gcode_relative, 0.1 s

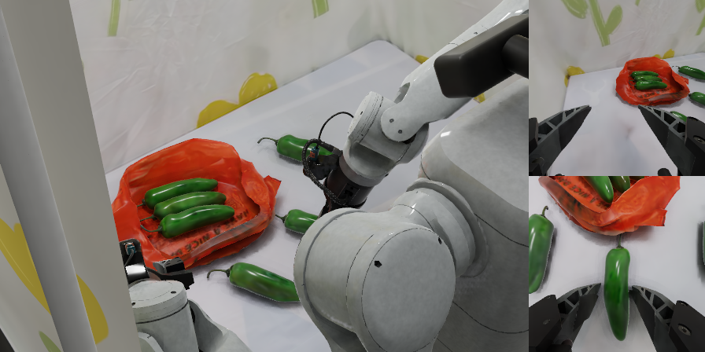R 329 -55 26, 27 21 -94, 55 -83 -3, 51. L 358 296 141, 78 -23 -58, -29 -96 -2, 79. Camera -296 558 1035, 55 -43 -71, -61 -79 0

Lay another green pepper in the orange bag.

T1 G91 G1 X0.0 Y0.0 Z0.0 A0.0 B0.0 C0.0 S47.4
